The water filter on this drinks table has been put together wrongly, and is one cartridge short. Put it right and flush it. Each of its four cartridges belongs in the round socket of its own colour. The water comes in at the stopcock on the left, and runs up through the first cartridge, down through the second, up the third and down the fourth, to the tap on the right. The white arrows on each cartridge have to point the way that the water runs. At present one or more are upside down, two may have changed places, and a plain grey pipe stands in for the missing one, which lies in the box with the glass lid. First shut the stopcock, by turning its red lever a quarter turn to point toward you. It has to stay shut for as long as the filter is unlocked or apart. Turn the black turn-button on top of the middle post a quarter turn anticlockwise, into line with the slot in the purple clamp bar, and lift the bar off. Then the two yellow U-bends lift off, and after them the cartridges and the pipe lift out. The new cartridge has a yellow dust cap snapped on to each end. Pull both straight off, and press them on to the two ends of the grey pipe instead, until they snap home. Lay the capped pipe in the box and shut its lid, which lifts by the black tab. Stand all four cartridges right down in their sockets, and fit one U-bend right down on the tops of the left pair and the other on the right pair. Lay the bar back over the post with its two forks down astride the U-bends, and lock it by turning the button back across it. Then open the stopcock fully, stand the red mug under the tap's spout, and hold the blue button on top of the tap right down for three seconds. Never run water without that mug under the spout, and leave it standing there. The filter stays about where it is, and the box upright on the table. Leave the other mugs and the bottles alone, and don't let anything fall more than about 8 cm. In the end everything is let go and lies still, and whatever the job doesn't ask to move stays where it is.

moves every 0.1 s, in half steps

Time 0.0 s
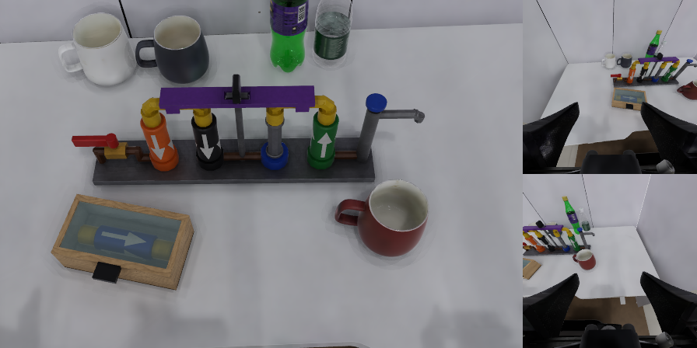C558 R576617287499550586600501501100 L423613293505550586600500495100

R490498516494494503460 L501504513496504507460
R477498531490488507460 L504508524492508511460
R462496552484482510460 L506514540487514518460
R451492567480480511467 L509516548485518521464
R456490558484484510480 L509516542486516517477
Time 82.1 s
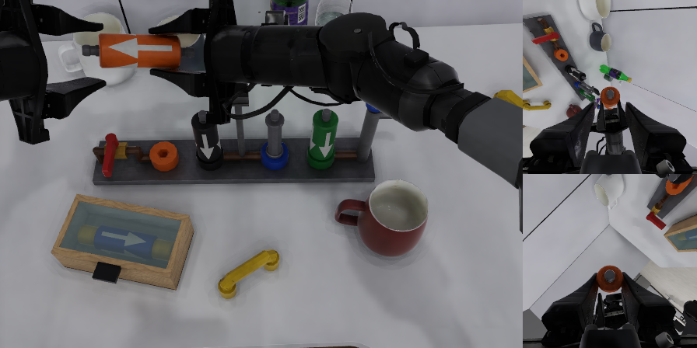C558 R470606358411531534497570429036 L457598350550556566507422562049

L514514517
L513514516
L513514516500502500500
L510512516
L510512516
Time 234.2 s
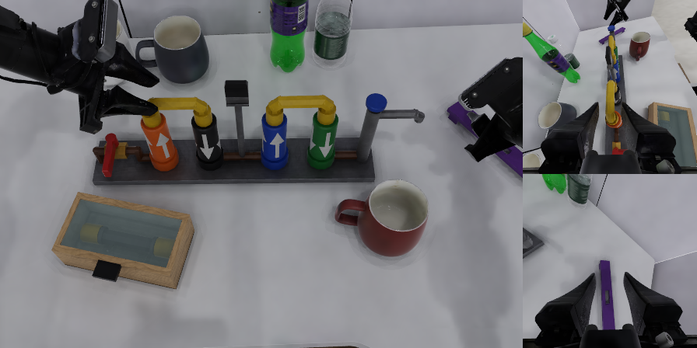C558 R581653373491564576576454547044 L464634365573568513502516401035

R540560477496490530500
R540560477494488531500
R535558476493488530500
R530550479493488527500
R521538484494488525500
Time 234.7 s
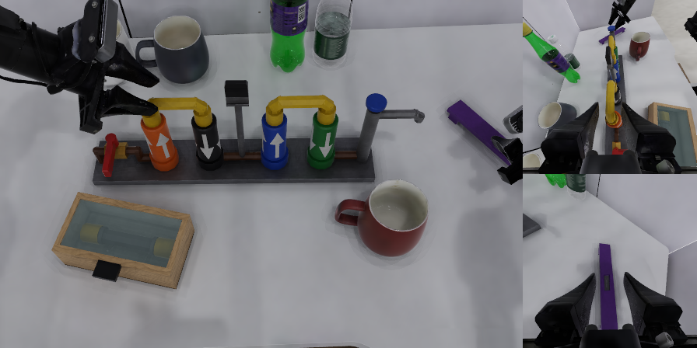C558 R592663369478564574580469551044 L464634365573568513502516401035

R514530486494488523500
R508526486494490520500
R504524487496492516500
R500522489496492516500
R499520490496492513500
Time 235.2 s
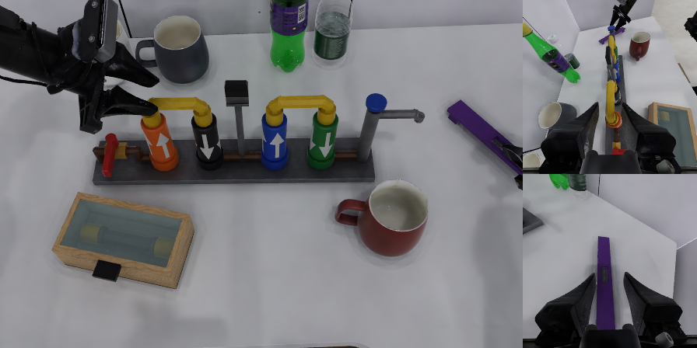C558 R596666368470563572581477554044 L464634365573568513502516401035

R500520489496492513500
R500520489496494513500
R499520487496494513500
R493516490496494513500
R490512493496494510500
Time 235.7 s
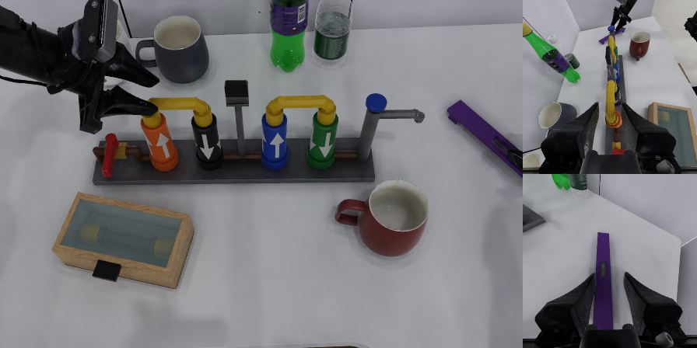C558 R598668367466562570581481556044 L464634365573568513502516401035

R489510494497496508500
R487510493499496507500
R487510493499496507500
R487512493499496507500
R490510493497498506500
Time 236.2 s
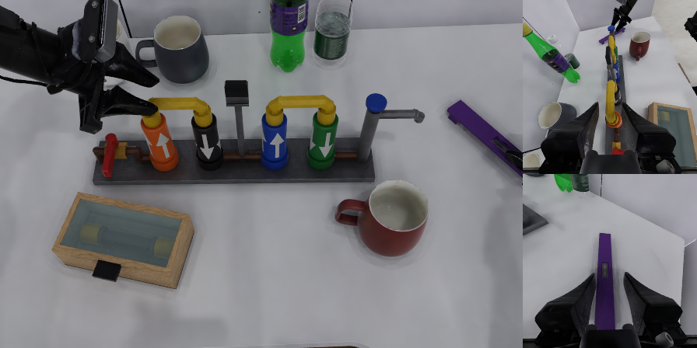C558 R597669367464562570580483557044 L464634365573568513502516401035

R494506494
R496504496
R497504497
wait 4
R489510509
R479518518501498499500
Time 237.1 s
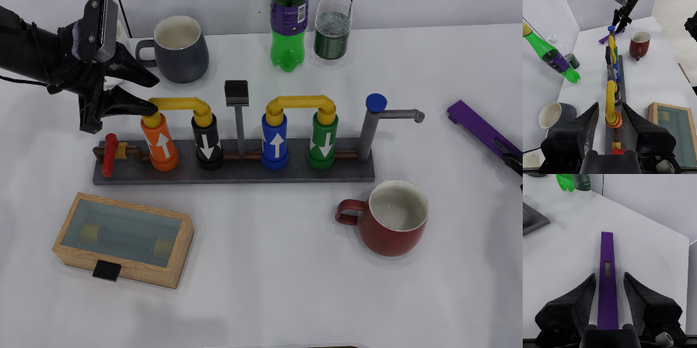C558 R596670366462562569580485557044 L464634365573568513502516401035

R477524526
R482522530
R490518533
R494516534
R499510527
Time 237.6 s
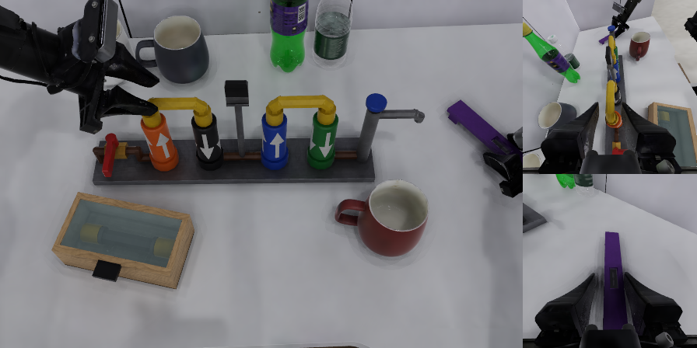C558 R591675370461562568580486558044 L464634365573568513502516401035

R501504518
R506498511
R507496510
R507496510
R507496510
R506498508501502499472
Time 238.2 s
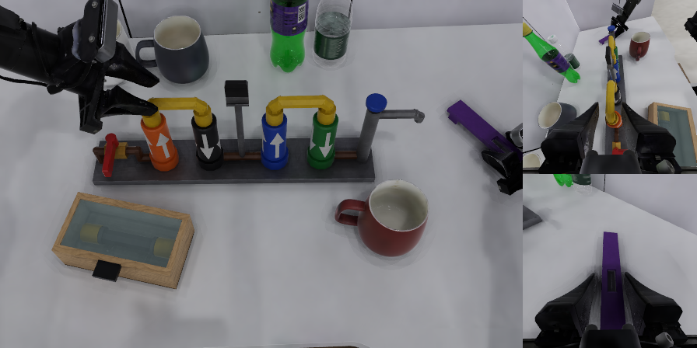C558 R592676371462562569580485558038 L464634365573568513502516401035

R503498506501502499472
R500498503500500500486
R499500501500500500487
R499500501500500500487
R499500499500500500487
R499488499
R499474499
R499464499
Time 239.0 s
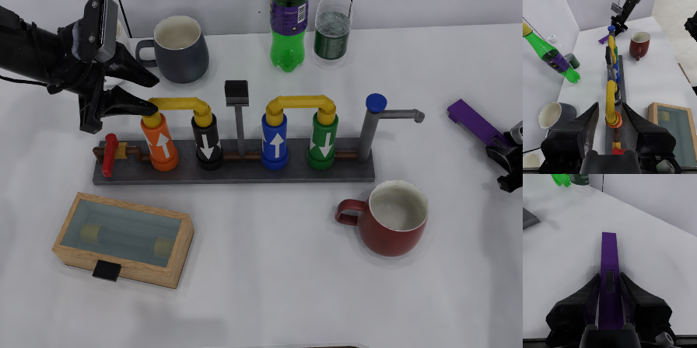C558 R592675372463562569580485557031 L464634365573568513502516401035

R499454499
R499448499
R499446499
R499460499
R499474499
